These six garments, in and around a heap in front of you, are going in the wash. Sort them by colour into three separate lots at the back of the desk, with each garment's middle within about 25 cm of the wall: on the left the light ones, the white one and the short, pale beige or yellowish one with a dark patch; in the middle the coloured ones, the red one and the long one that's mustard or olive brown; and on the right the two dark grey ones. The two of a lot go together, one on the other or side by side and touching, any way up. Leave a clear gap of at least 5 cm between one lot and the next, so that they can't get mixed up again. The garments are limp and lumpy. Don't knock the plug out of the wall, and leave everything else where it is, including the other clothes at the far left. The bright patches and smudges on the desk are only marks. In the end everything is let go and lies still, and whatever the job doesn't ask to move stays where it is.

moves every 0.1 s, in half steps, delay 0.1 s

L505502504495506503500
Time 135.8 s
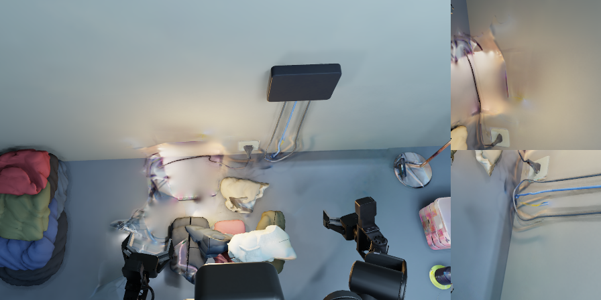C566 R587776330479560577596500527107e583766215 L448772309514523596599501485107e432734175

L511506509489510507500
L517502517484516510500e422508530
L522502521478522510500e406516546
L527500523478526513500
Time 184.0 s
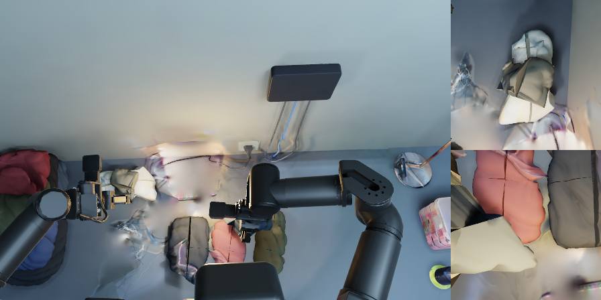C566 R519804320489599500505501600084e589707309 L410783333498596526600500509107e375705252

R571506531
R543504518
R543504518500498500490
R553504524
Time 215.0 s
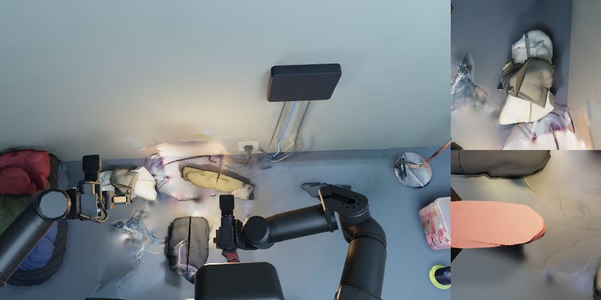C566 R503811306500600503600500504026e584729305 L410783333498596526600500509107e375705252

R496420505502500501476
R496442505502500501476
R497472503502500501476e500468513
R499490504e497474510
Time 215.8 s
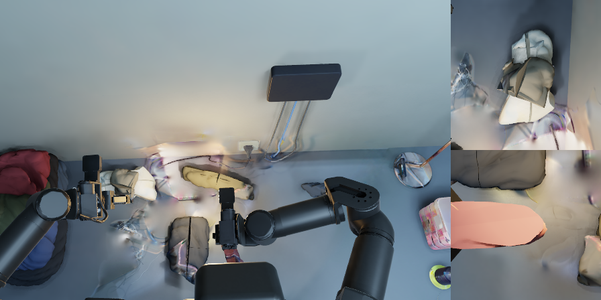C566 R503801307500600504600500504025e586722308 L410783333498596526600500509107e375705252

R492500522500496506490
R485502542504492511490
R483502567507490516490
R479504571507488516490
R483504572507490514490
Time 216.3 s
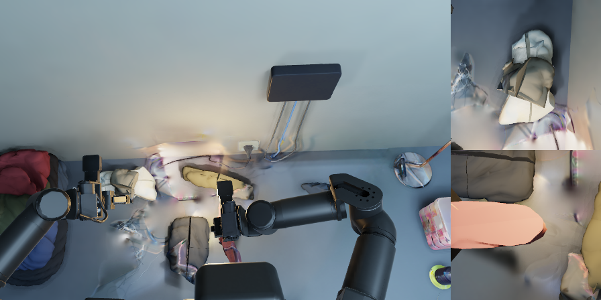C566 R499802316488599505599511513025e586720308 L410783333498596526600500509107e375705252

R480502570507488516490
R477502573508486518490
R478502576508488518490
R478504576507488516490
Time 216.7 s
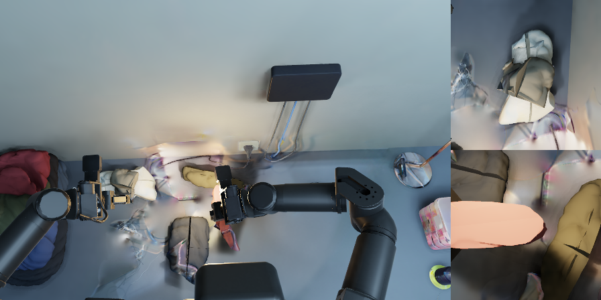C566 R493803331473596508594525524025e585718309 L410783333498596526600500509107e375705252

R479504577507486516490
R479502577508486518490e478508505
R479508574508488518490e476514503
R477514567506488518490
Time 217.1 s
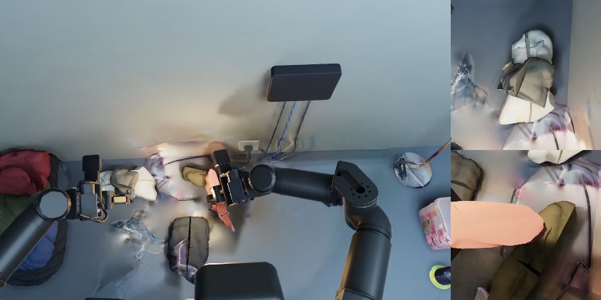C566 R489803345460591509587534535025e581718311 L410783333498596526600500509107e375705252

R484514547504490511490
R490516536503494508490
R487520531503494508490
R493518520
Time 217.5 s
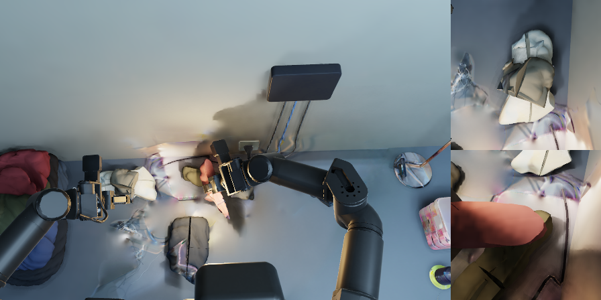C566 R485806353452587509582541541025e576719311 L410783333498596526600500509107e375705252

R494518513502498504490
R494520513500498506490e488522495
R495522512502498504490
R494514508
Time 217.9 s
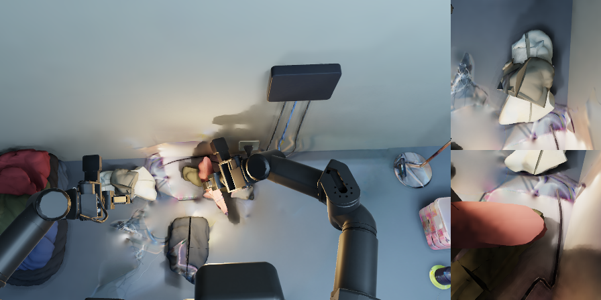C566 R484810356449586509580543543025e573722311 L410783333498596526600500509107e375705252

R495512506500500503490
R495512506
R497514503502500501490
R497512503
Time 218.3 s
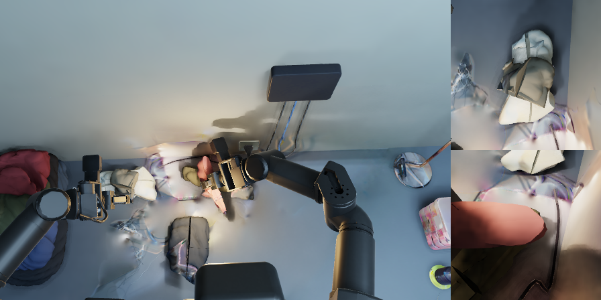C566 R483812357447584510579544543025e571723311 L410783333498596526600500509107e375705252

R497512503500498503490
R496512505
R500510503
R500506500500500500530
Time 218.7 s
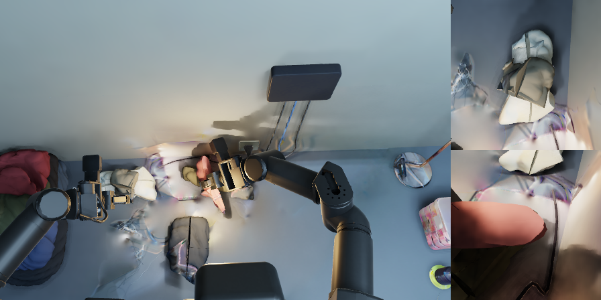C566 R482813358446584509578545544025e570724311 L410783333498596526600500509107e375705252

R501504498500500500530
R501504498500500500525
R501504498500500500508
hold
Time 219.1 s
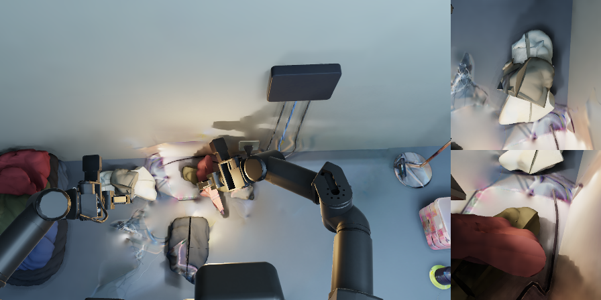C566 R482813358446584509578545544053e570724311 L410783333498596526600500509107e375705252

hold
hold
hold
hold
